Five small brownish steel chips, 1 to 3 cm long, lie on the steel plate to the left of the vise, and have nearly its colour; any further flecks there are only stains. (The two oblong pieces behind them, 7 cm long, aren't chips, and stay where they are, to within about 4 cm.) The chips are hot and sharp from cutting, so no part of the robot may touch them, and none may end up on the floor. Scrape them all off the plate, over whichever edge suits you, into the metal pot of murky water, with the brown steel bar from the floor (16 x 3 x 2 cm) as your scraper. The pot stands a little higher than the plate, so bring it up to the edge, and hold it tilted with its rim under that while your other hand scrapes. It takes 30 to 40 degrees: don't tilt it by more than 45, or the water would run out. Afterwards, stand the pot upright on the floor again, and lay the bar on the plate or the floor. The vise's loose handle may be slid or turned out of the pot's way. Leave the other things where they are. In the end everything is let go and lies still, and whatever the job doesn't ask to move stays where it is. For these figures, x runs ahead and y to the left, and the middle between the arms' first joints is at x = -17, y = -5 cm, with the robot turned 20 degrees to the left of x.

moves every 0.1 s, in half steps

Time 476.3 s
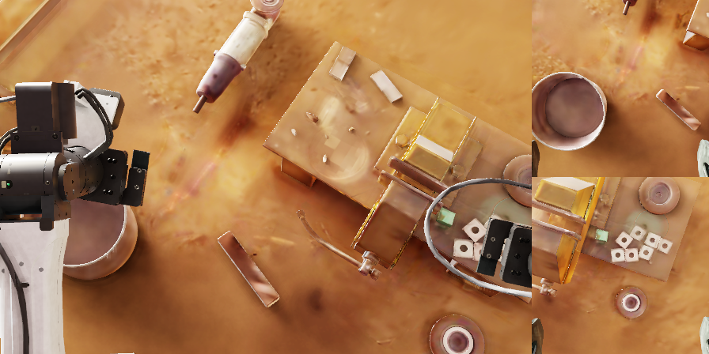C570 R580702301509589544598500478098 L444704329509590543598499482098

R475518499502492502460 L488514503500504500460
R450534497504484501460 L479528507502508500460
R406556495511472502482 L460550513504516499472
R377568491519464502500 L452562515506526499490
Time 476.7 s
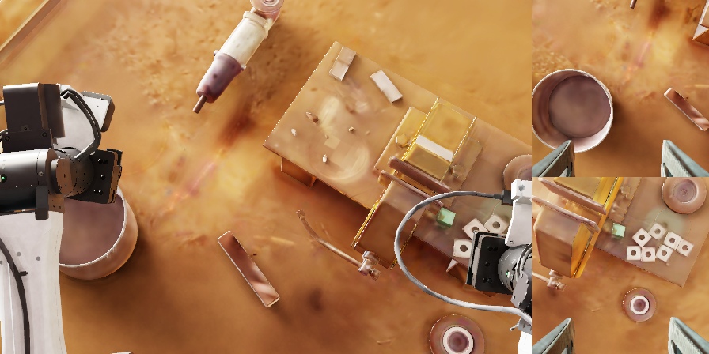C570 R569711301503589546600501491059 L438711330509591541598499482052

R361580485517460504500 L450566514508534498495
R361586483515462505500 L454566515510540498500
R364590488513464505500 L456566516512542497500
R368594489513466505500 L455572520511542495500
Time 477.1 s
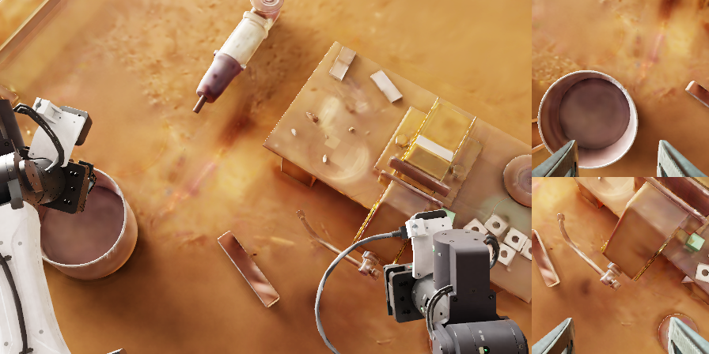C570 R543726299486583553598503521059 L427724332514590542595499470050

R377600491512470506500 L456578522509542496500
R384604494511472504500 L454578523509542496500
R389610499511474502500 L454576523511542495500
R394616504511474502500 L452574523512540497500
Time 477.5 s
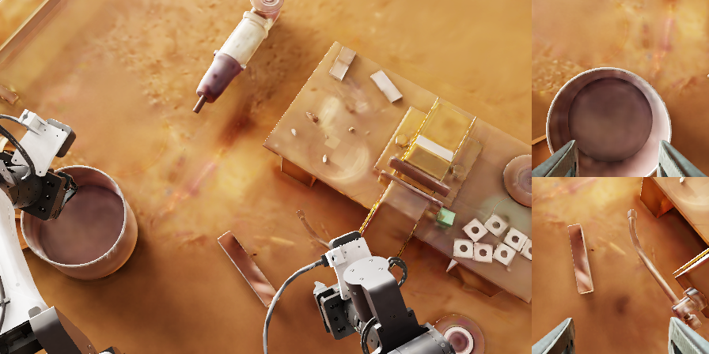C570 R520745299470577556590503544059 L417739335522589540590497456050

R401626506508476500500 L452574525512540497500
R407634507506474499500 L452574525514540497500
R423620505503478497500 L458564522514536497500
R439604504503482493500 L464552521514532497500
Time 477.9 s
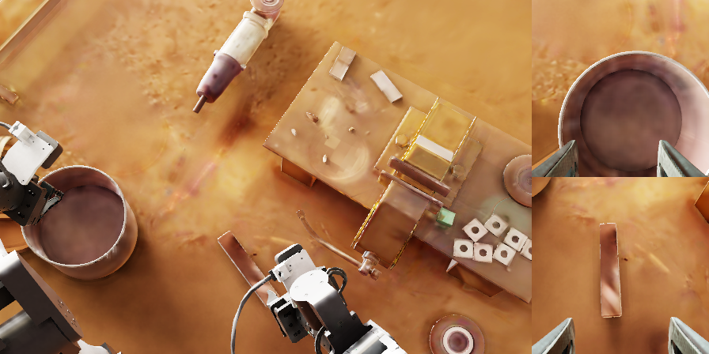C570 R503766301460574554582503557059 L408753337530588537582496443050

R458570503503486495500 L476528520514524497500
R472546504503490495500 L481512523514520499500
R486520503503494497500 L485494524515512501500
R492506502503496497500 L487484525517508502500
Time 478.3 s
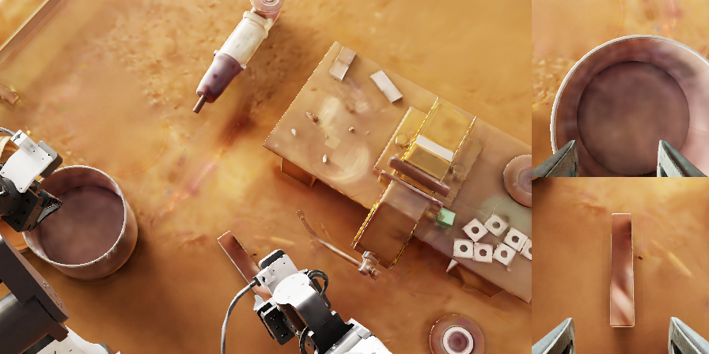C570 R499774301459575552580502561059 L407759337534588534577494437050

R495498503504496499500 L487478525515506503500
R495496503 L489478523515504501500
R497496503 L490478521512502499500
R497496503 L490478521512502499500
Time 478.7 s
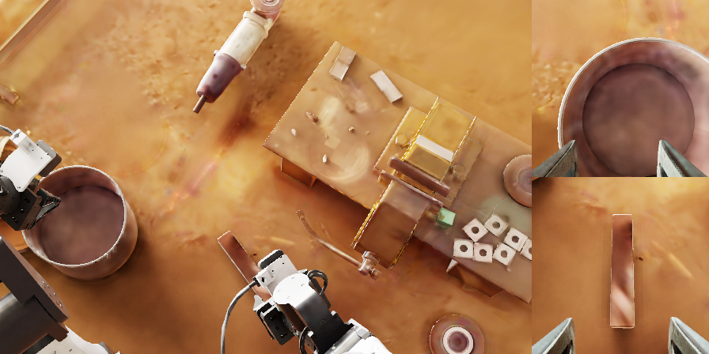C570 R499774301459575552579501561059 L406758338534587536577497436050

R497498503 L492482518510502500500
L496490511506502499500
L499496506
hold
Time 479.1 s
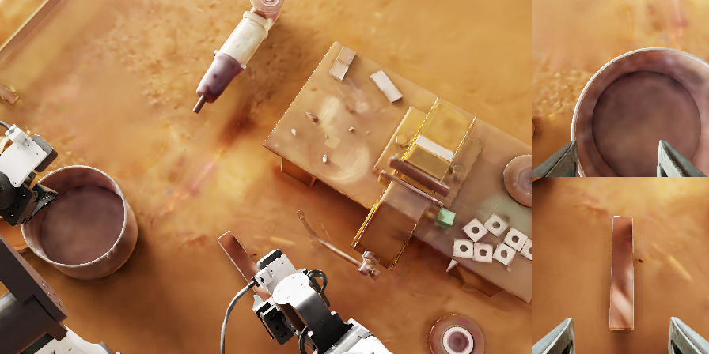C570 R499774301458574552579500562059 L406756340535585539576499435050

hold
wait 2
R497514503 L494512512
R495528507502502500500 L490524521
R496560509 L485544540
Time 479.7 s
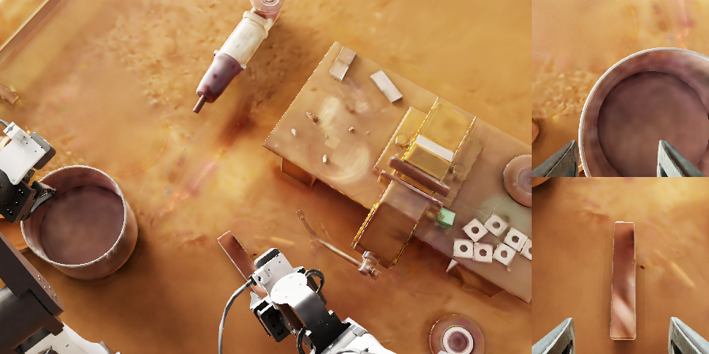C570 R497776303457572554578500562059 L404758343534585539576499435050

R498580511497504497500 L483558553
R504592509495506495500 L483566553
R506590507495506495500 L492570547
R507578505495506497500 L500568529
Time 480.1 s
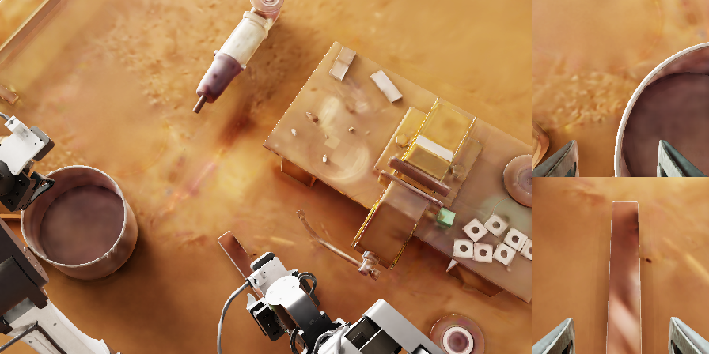C570 R496791304458573554578500562059 L399770351534585540576500435050

R505568505497506497500 L506568515
R504550507498506500500 L511560504
R502540510 L519558494493498497500
R497522513 L525552484491498496500
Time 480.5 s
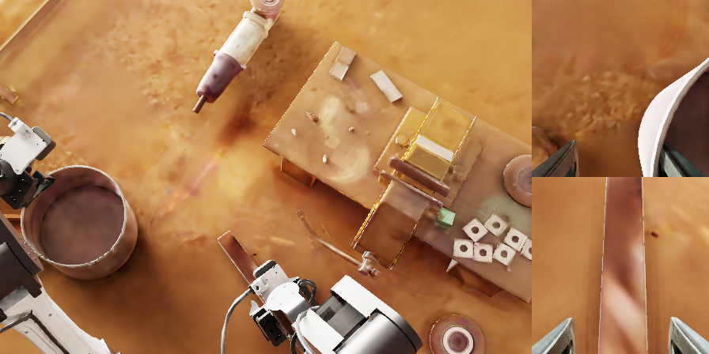C570 R497800303459575553579499562059 L397777354532585543576504435050

R495514515 L527546482490498494500
R493502516503506503500 L525534482488498494500
R493498516503506503500 L525528482488498494500
R495496515502506502500 L525524482490498494500
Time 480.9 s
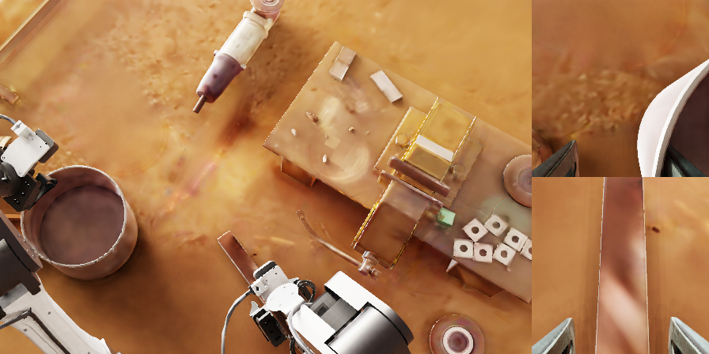C570 R497802303460575553579499562059 L397779354532585543576504435050

R495496513 L525522482490498494500
R495496513 L525524482490498494500
R494496512 L525522482490498494500
R496498509 L520518487491498496500
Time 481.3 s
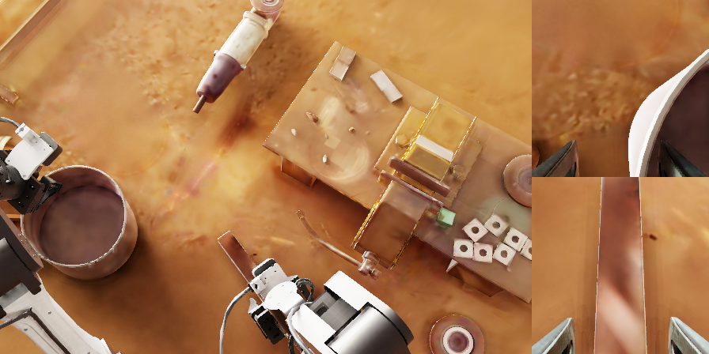C570 R497801305460574554580499561059 L399781353534585541576501435050

R499500504 L511510493
L503506495
L499504494
L499504496
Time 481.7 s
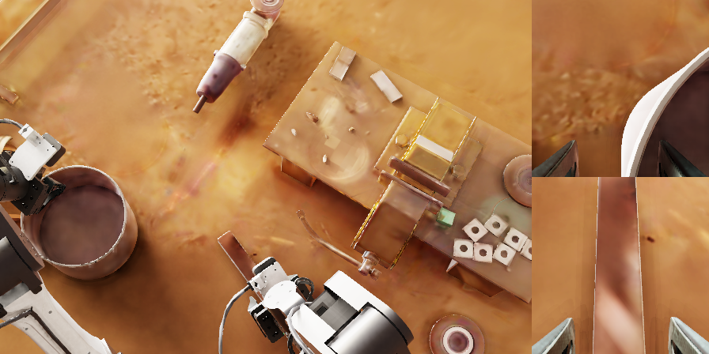C570 R497801305460574555580499560059 L400781352534585539577499436050

hold
hold
hold
hold
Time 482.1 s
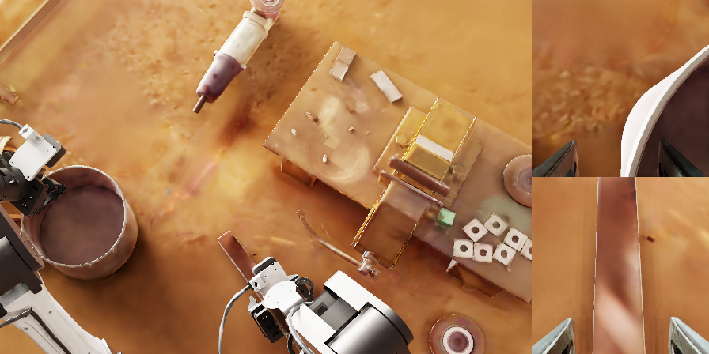C570 R497801305460574555580499560059 L400782352534586539577499436050

R500500500500498500460 L500500500500502500460
R500500500500498500460 L500500500502502500460
R500500500500498500462 L500500500502500500472
R500500500500500500470 L493498506503500503490
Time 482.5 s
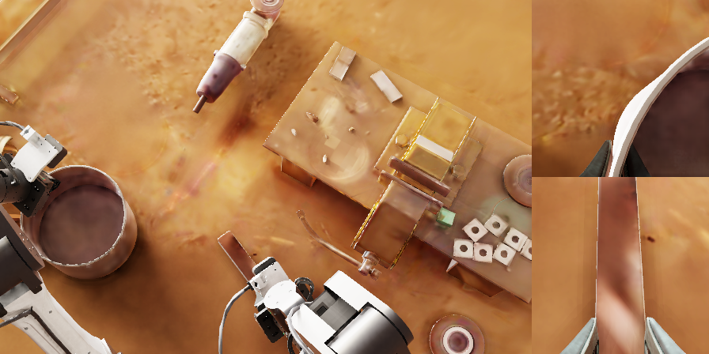C570 R497801305460574555580499560030 L401782351535586538577497436008

R500500500500500500470 L493498506503500503493
R500500500500500500471 L491498506503502505493
L493498504503502503493
L493498504
L493498506
L493498504
L493498504
R502480500498502502490 L495480503503500505493
R502460502498506502490 L494462501505500505493
R503422505498512502490 L496426499506500507493
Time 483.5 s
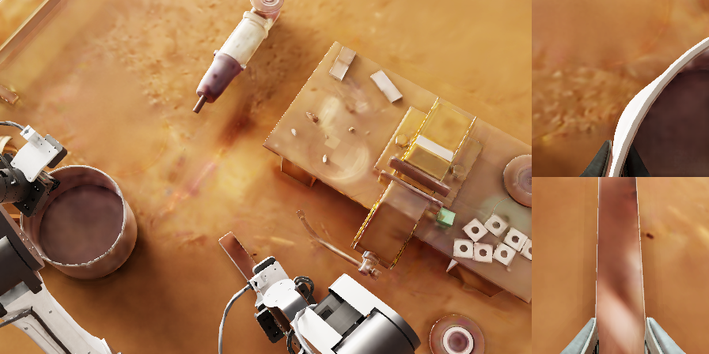C570 R498800304463577552581499559030 L401782351535586538577497436008

R503390512502518508490 L497390497508500508493
R495362522509522512490 L503356503511500514493
R486386530514518515490 L501360512515498513493
R485384532514520515490 L510332537527498510493
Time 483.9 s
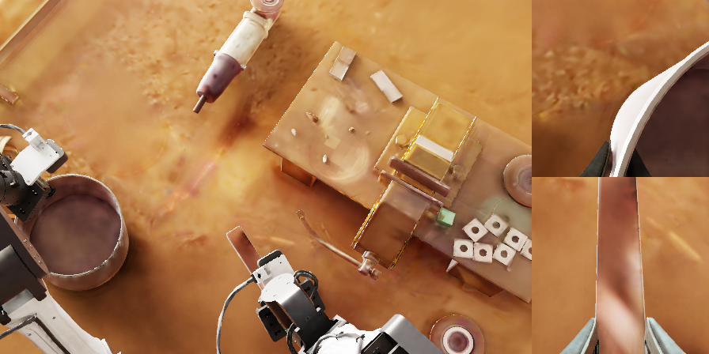C570 R500787303468579552585500553030 L400779346529591530575498434008

R486416530511514512490 L517342545531496501493
R484430528515512513490 L520354545532496495493
R484406538516516515490 L540344567536494498493
R491418531513516511490 L534352568534494498493
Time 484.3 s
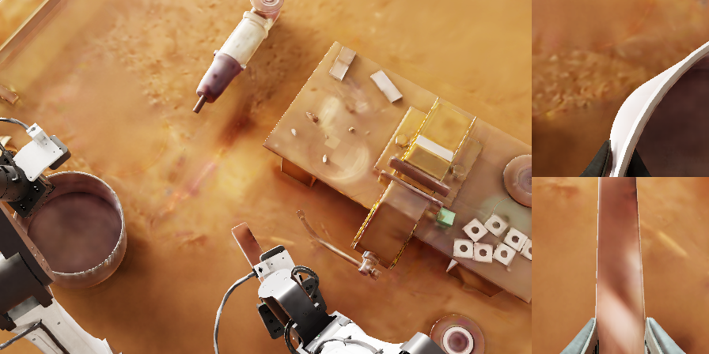C570 R501781303471581551588500548030 L402774347526592529574501432008

R484420537518512516490 L531354563534494496493
R478438538518508516490 L519362555535490492493
R491416533513516511490 L534344568538490497493
R491418533513516511490 L531346565536492498493
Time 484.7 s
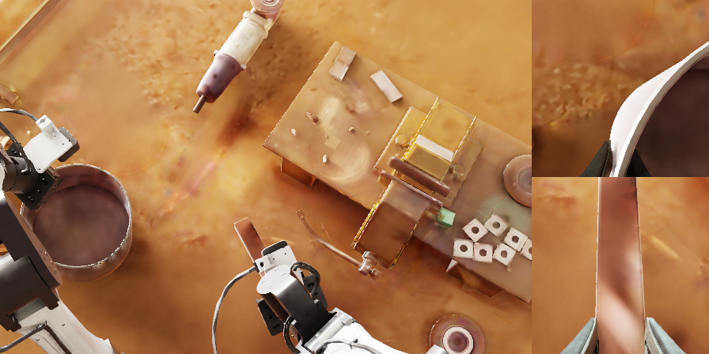C570 R501777304473581552589501545030 L406772350524592530573503432008

R486418538518514514490 L528348561538492497493
R482434537518508514490 L518358553537492493493
R487452525515506511490 L511366547535492492493
R495432532513514511490 L531364565538492497493
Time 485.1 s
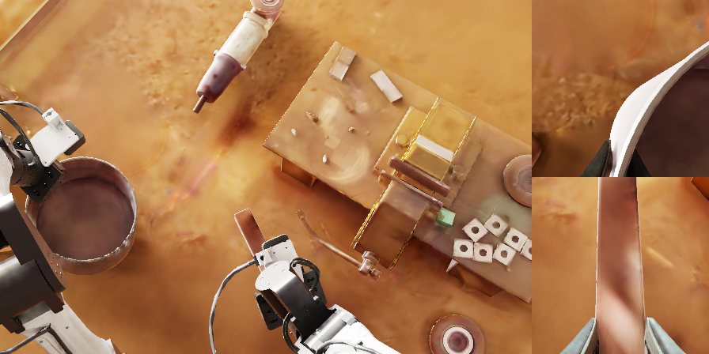C570 R500773306473579554591502542030 L407770351523592531574504433008

R495432532513514511490 L531364565538494497493
R493438530513512511490 L528370559536494496493
R497432531510516510490 L540374569536496496493
R507424531506522509490 L551376581537496502493
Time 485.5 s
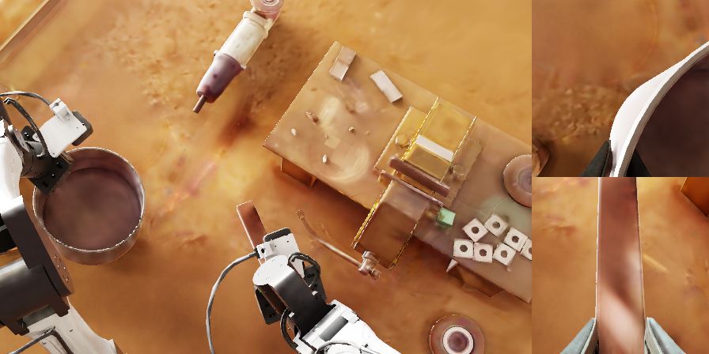C570 R501768307475580555593503537030 L411767356520592533574508434008

R504426534510520510490 L546378574535498502493
R504418544513524513490 L554372582539496501493
R506440536510518510490 L535374564536494498493
R512438536509524510490 L541372573537494502493
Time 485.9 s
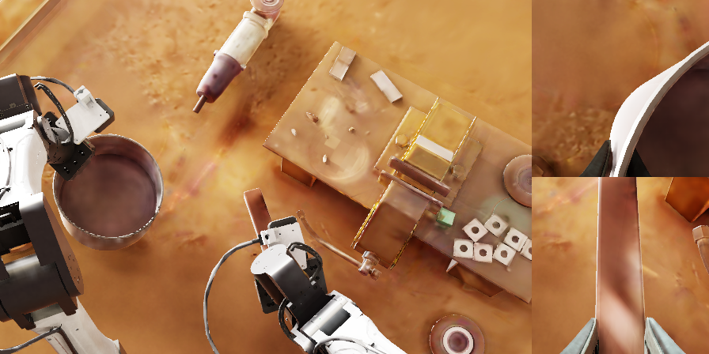C570 R501761310478579557595505530030 L418766362517592536573512433008

R509444531510518508490 L529374565537496500493
R510432537510522510490 L540370577538496504493
R508440533512518509490 L531370571537498500493
R505448530512514509490 L521372563537498500493
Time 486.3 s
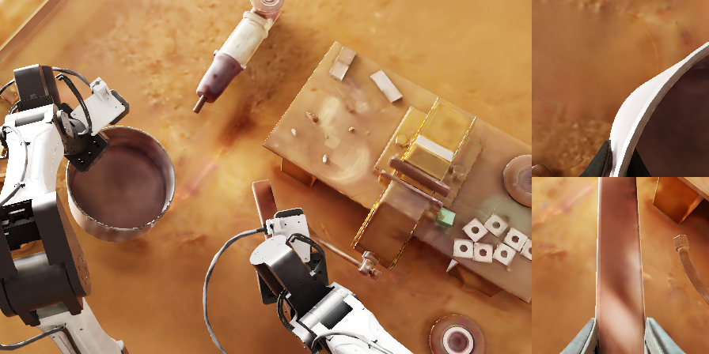C570 R503758312482579558597506523030 L423765365514592537573516433008

R511446532510518508490 L531372575539498499493
R519438539508526508490 L547374588540498503493
R515440540510524508490 L543374582540500503493
R508450533512516508490 L533378572538498497493
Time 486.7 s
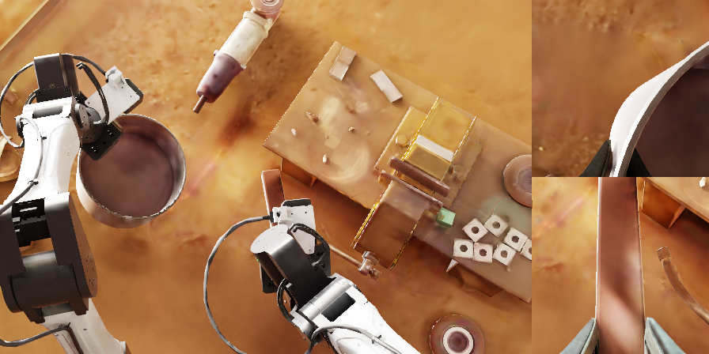C570 R504753315485579559599507515030 L428762371510591541572522434008

R513456530510518506490 L535384574536498498493
R521452536508524506490 L548388583535498502493
R525442548508532508490 L560384599536498506493
R518450543510526506490 L550384591537500502493
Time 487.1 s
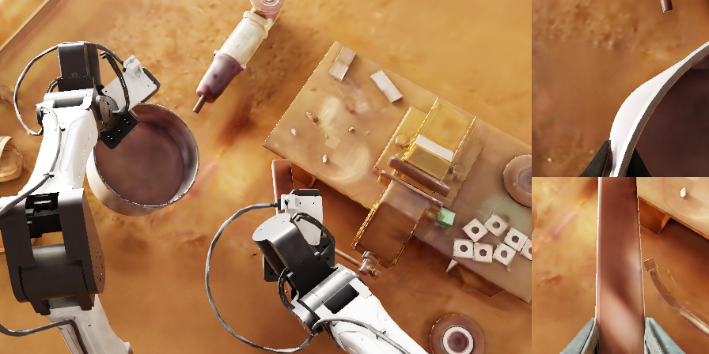C570 R506748318489579561599509506030 L435761376507590543570527434008

R520458541507526505490 L550382591539498501493
R526466541503528503490 L550380593538496504493
R523470538505524503490 L531384583536496504493
R524464544507526505490 L541380589538496506493
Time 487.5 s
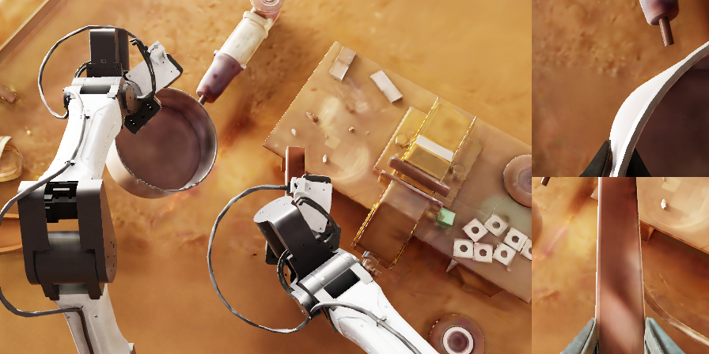C570 R509745322494580560599511495030 L442761383505589546569531434008

R518470533507520503490 L527380572535496502493
R523466538507524503490 L536374584538496506493
R519472530507518503490 L525374572538496504493
R516476527507514503490 L515374564537496502493
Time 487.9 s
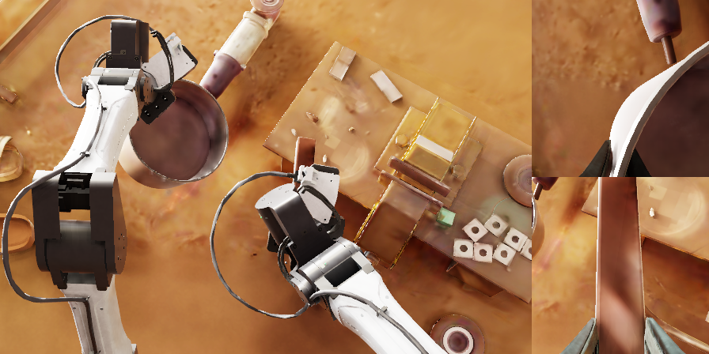C570 R511743325498580560598512488030 L447761387502588547567534434008

R522474534506518501490 L527370574538498504493
R519474530506516501490 L520370571538498504493
R514476527506514501490 L518368568537498502493
R510480518506510501490 L511368555537498500493
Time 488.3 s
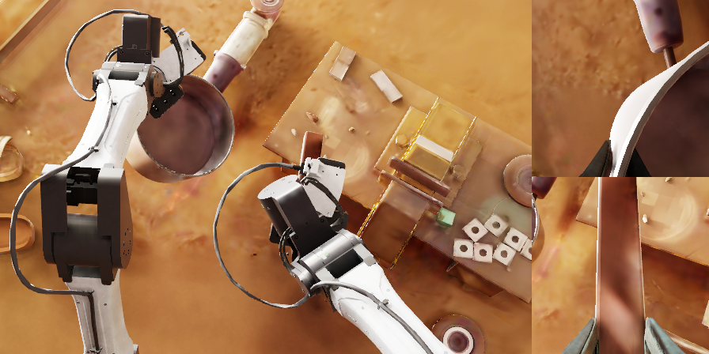C570 R512742327500580560598513483030 L449761390500588548567536434008

R519476530506516501490 L527364572540496503493
R519476530506516499490 L524366570538496504493
R516478527506514501490 L521366565539498501493
R512480518508508498490 L512364553538498497493
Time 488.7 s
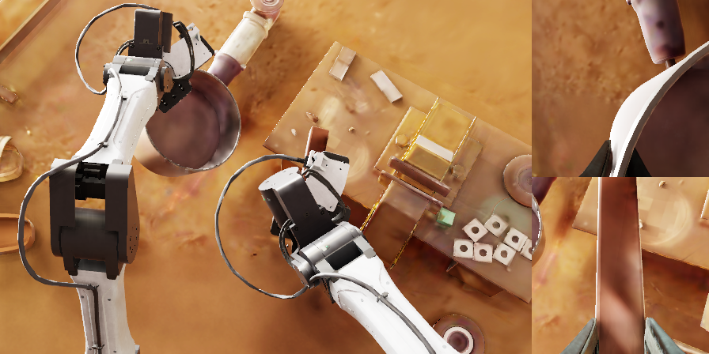C570 R513741329502581559597513479030 L452761393498587549566538435008

R510484516506506499490 L503364549536498498493
R512484516506506499490 L499364548537498500493
R512484516506506499490 L499364549537498500493
R518478525506514499490 L519366563538498504493
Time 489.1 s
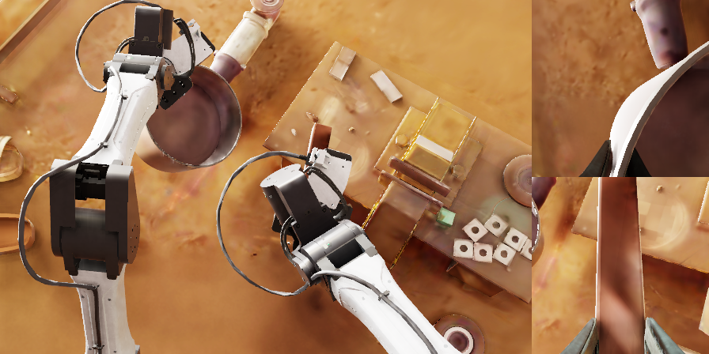C570 R514740330503580560596513477030 L453758395498586552566540436008

R527476537502522502490 L542380577537498508493
R536476549501528504490 L563406580533498511493
R536480549499528504490 L569448570525498509493
R533484544499526504490 L563494551514498507493
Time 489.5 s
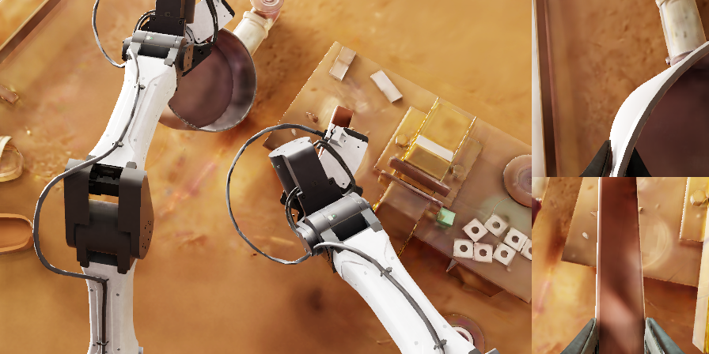C570 R519736337510580558592514464030 L462746407496577564563552442008

R527488539499522504490 L548514538508498508493
R524490533499520504490 L528508535509494510493
R521492528500516502490 L512484536513492511493
R518494525500514502490 L503458538519492510493
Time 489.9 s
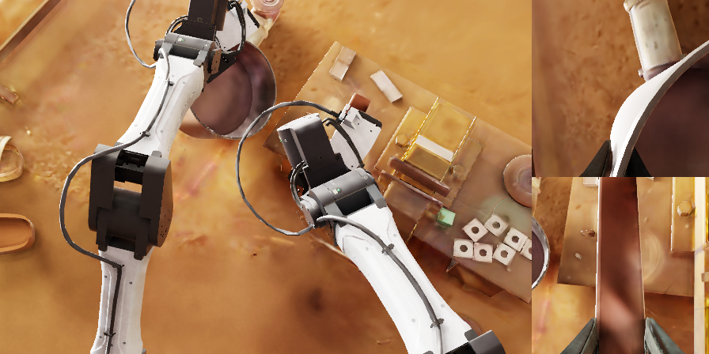C570 R523734343515581556588515455030 L470757408495580560561550438008

R515494519500512502490 L501440539523492509493
R514496515500510500490 L502436536522492507493
R511498514500508500490 L506442534520494508493
R511498514498508500490 L511454530518494506493
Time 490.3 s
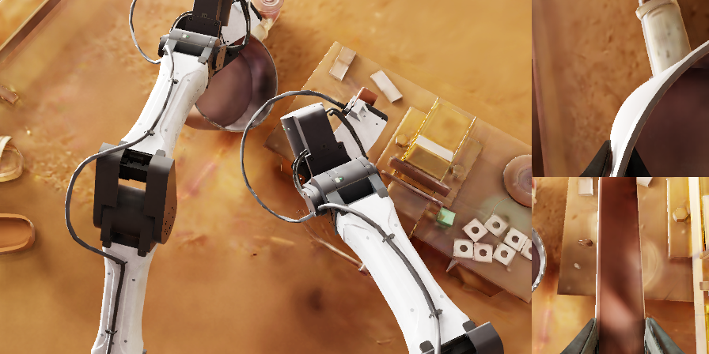C570 R524734346517582555586516451030 L471755412493577563561553441008

R514498515498508500490 L512462526516496507493
R511498514500508500490 L509466523514496507493
R508500508 L503460522514494507493
R505500503 L497452521516494507493
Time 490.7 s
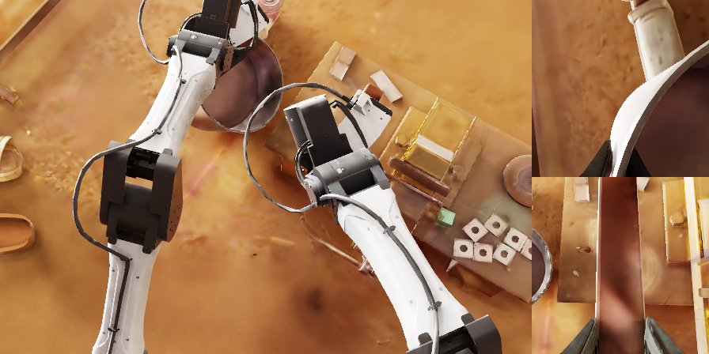C570 R526733347518582555584516448030 L473758412493578562560553440008

R504502501 L492444520518494506493
L490440521518494506493
R504502501 L490440521518494506493
L492442520517494504493
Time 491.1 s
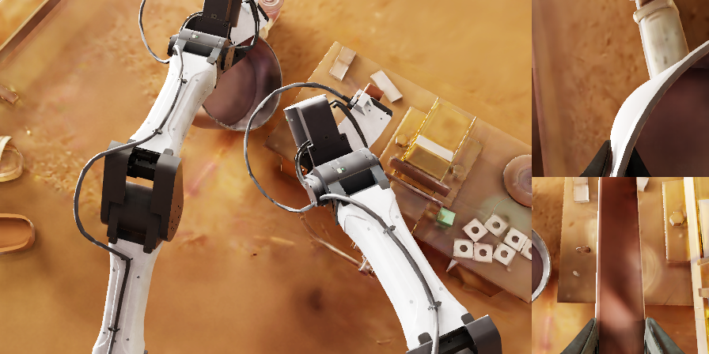C570 R526733348518582555584516448030 L473756413491576564560555442008

L495452515515496503493
L498466509509498502493
L500478500
L502484498
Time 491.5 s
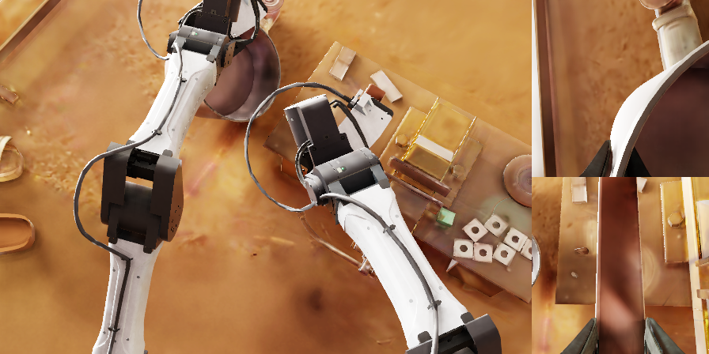C570 R526733348519582555584516448030 L472753415489573567561559446008

L502488498
L502488498
L500488498
L500488498
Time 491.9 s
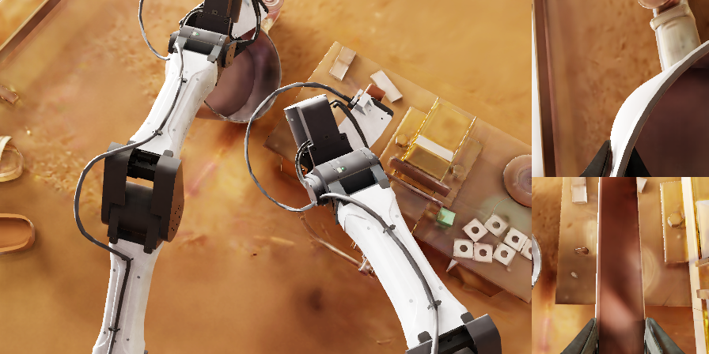C570 R526733348519582555584516448030 L472753415489574567560558446008

L500488500
L500488500
L500488500
L500488500
L500488500
L500488500
R502512502500500498490 L505496497502500502493
R504524501501500494490 L511502493
R509546502500502490490 L516510490501498506493
R514570497498502484490 L521520485500496508493
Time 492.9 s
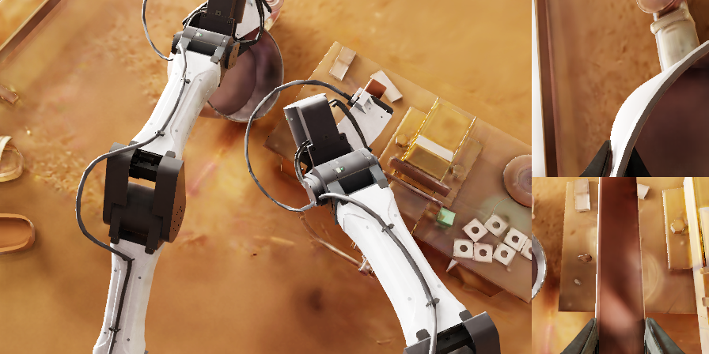C570 R527735350521579557583517447030 L474752415488572568559560446008

R518594490494502481490 L517538484497496507493
R519602485493502477490 L509554484497496505493
R517594486493502479490 L497566486495494503493
R519588485495502479490 L485574481491494504493
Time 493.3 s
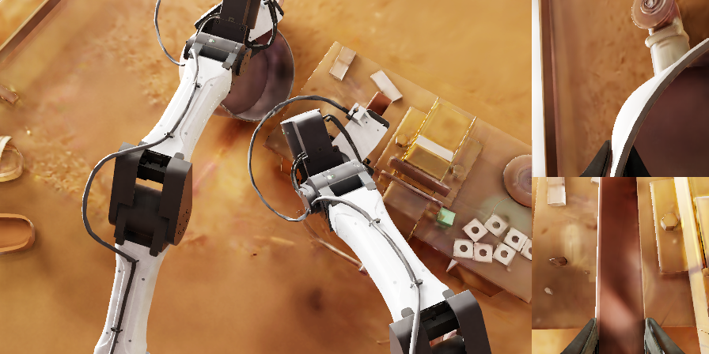C570 R530748350529578556582510444030 L479754415489570571559562448008

R515582484496500481490 L483572479489494507493
R512580483494498481490 L483566479489494507493
R510578481494496483490 L487554480491494506493
R506574482494496485490 L492548481493494504493
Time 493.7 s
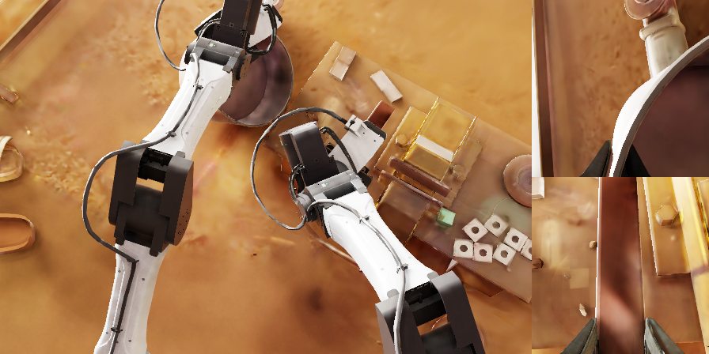C570 R532758351534575556582507442030 L478757414488571570558562447008

R503554479493496487490 L492546481493494504493
R501552477491496490490 L499544476491496504493
R500546482494494491490 L502544475491496504493
R500548482494494491490 L504540474490496502493
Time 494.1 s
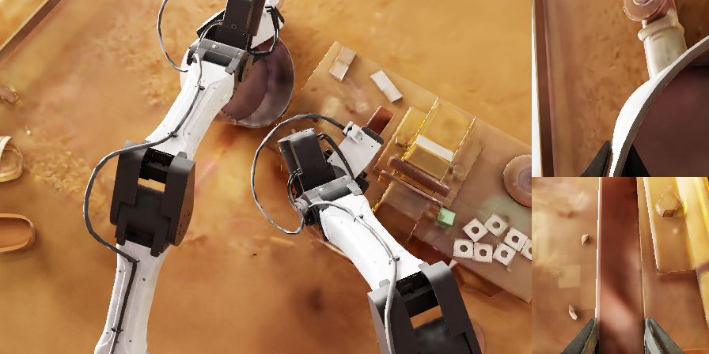C570 R532763351535575556581505442030 L479757414488570570558562447008

R501548477492494492490 L506536472492494502493
R499542478492494492490 L505534470492494502493
R499536480494494491490 L503532469491494504493
R499532480494496493490 L502528471492494502493
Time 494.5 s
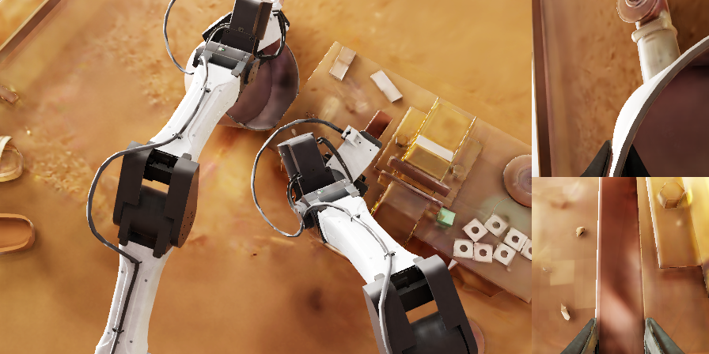C570 R532767351535575556582504442030 L481758413487571569558562447008

R499532478494496491490 L505522470492496502493
R499532478494494493490 L507518470494496501493
R499530478494494493490 L510518471494496499493
R499526478492494494490 L508518472494496499493
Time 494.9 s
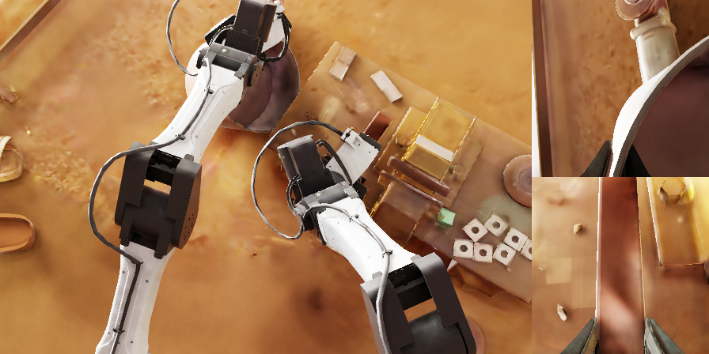C570 R532768351536575556582504442030 L481758412485571569558563448008

R499524478492494494490 L506516474494498499493
R499522480492496494490 L507516476494498499493
R497522480492494494490 L507516476493498497493
R497522480494494493490 L507516476493498497493
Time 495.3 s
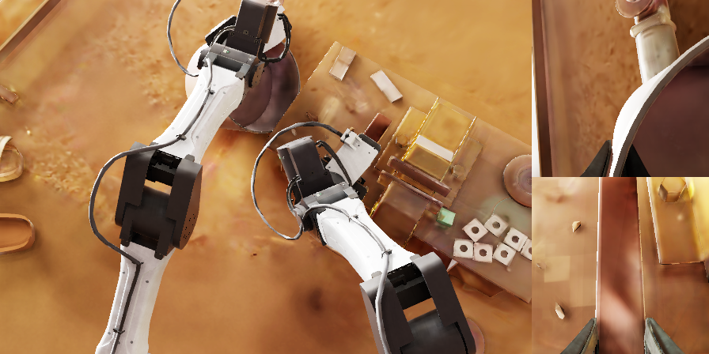C570 R532769350536575556582503443030 L481758411484571568558563448008

R498520482494496493490 L505514478493500497493
R499512488497498497490 L507510486
R501502496 L508506492
L505500497
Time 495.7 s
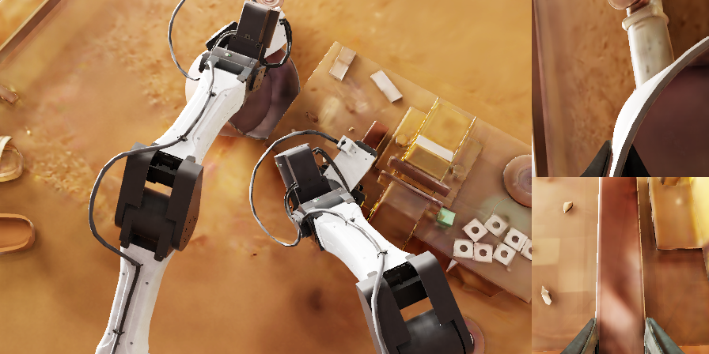C570 R532771348537576554583500444030 L481760409483572567558562447008

R502496502 L505500497
R500494502 L506500499
R500496502 L506500499
R500496502 L506500499
R500496502 L504500499
L504500499
R500496500 L504500499
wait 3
R496506501500500500509
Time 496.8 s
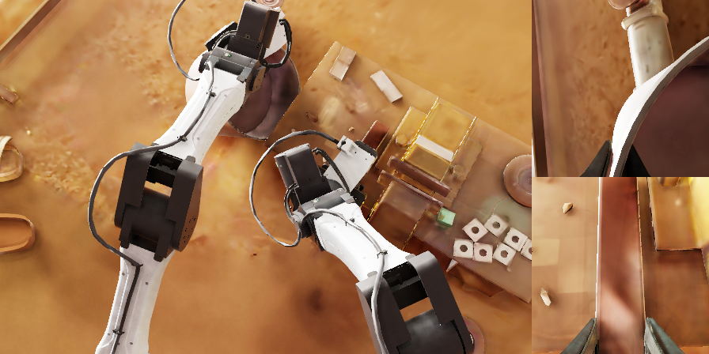C570 R532771348537575555583500444030 L481760409483573567558562447008

R492516502498498502500
R483524506
R475532508495498503500
R460532515495498503500
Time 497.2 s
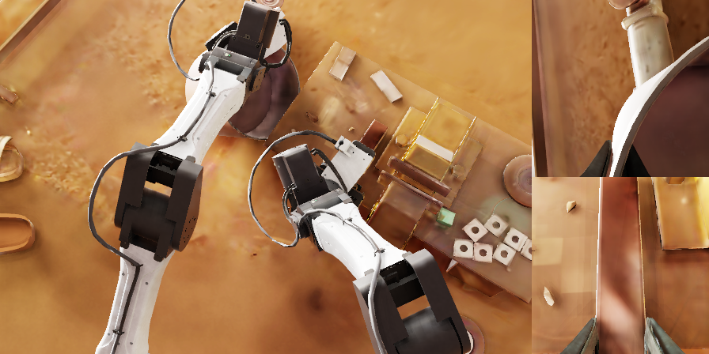C570 R531772349537575555583500444030 L481760409483573567558562447008

R447522529495498503500
R437522531495498505500
R432522534495498507500
R433522532495498507500
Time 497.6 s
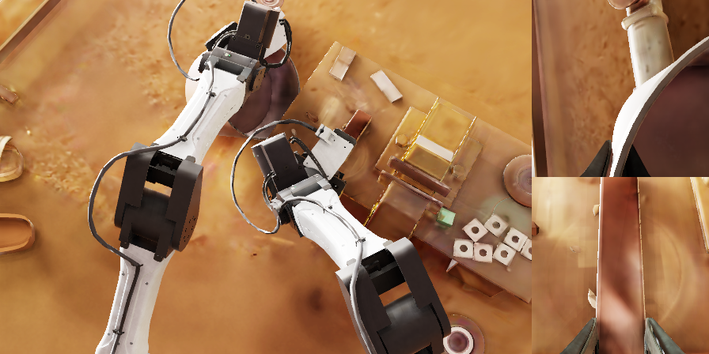C570 R523772355537574556584499445030 L481760409483573567558562447008

R433522532495500507500
R433520532495500507500
R433520532495500507500
R433522532495500507500
